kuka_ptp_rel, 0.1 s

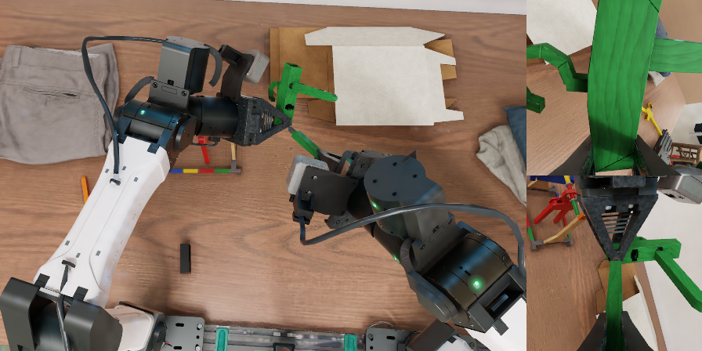R joints 44 63 71 -41 7 -48, 255 -31 343, 69 48 -55, 70 -24 67, 10. L joints -15 88 76 -39 50 -13, 336 33 276, 21 -84 -51, -44 -55 71, 21. Camera 48 39 921, 29 2 -96, 6 -100 0

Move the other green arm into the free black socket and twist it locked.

R: PTP_REL {A1 -0.82, A2 0.98, A3 1.44, A4 -0.74, A5 -0.93, A6 -0.56}
R: GRIP(0.0)
L: PTP_REL {A1 0.01, A2 -0.31, A3 -0.55, A4 0.69, A5 0.08, A6 0.51}
L: GRIP(6.5)
